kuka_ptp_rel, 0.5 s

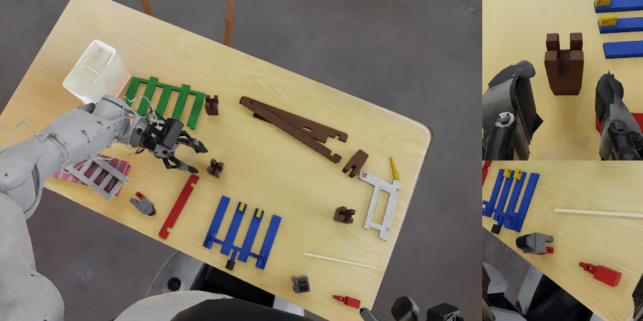R joints -136 -73 130 -126 -10 -41 62, 205 -279 145, 55 67 -49, 38 -73 -56, 120. L joints 43 -42 -10 -52 94 -43 72, 352 222 70, 1 -97 -26, -100 0 -3, 46. Camera 204 42 920, 22 9 -97, 39 -92 0

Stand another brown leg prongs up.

R: GRIP(116.8)
L: PTP_REL {A1 -0.09, A2 0.30, A3 0.08, A4 -0.30, A5 -0.09, A6 -0.05, A7 -0.40}
L: GRIP(46.7)
